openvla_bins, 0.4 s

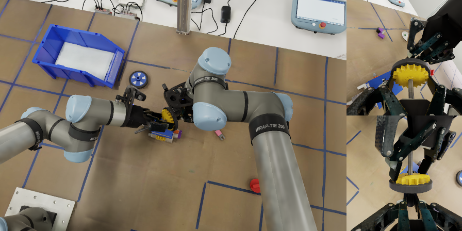R 22 -2 809, -26 42 87, -45 -85 28, 19. L -24 20 794, 79 13 60, 52 40 -76, 78. Camera 972, 0 -31 -95

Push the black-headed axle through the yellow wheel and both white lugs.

128 128 128 128 128 128 1 128 128 128 128 130 127 255
